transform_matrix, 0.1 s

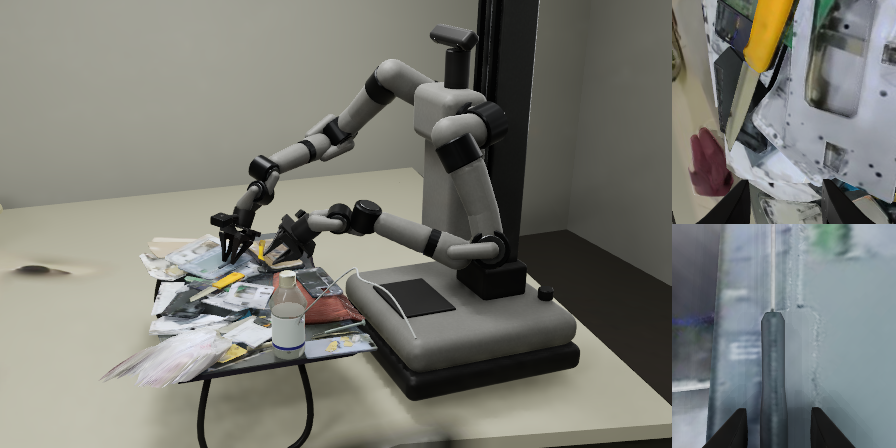R 525 -180 52, 41 23 -88, 62 -78 9, 24. L 471 38 135, 64 -38 -66, -63 24 -74, 28. Camera 921 1696 840, -32 -88 -34, -94 35 0
right matrix: 0.667 0.623 0.409 0.525 0.587 -0.777 0.226 -0.180 0.459 0.089 -0.884 0.052; gripper: 0.024
left matrix: -0.441 -0.625 0.644 0.471 -0.893 0.236 -0.382 0.038 0.087 -0.744 -0.663 0.135; gripper: 0.028

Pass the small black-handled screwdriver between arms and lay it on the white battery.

right matrix: 0.666 0.624 0.408 0.525 0.588 -0.777 0.227 -0.180 0.459 0.089 -0.884 0.052; gripper: 0.022
left matrix: -0.441 -0.625 0.644 0.471 -0.893 0.237 -0.382 0.038 0.086 -0.744 -0.663 0.135
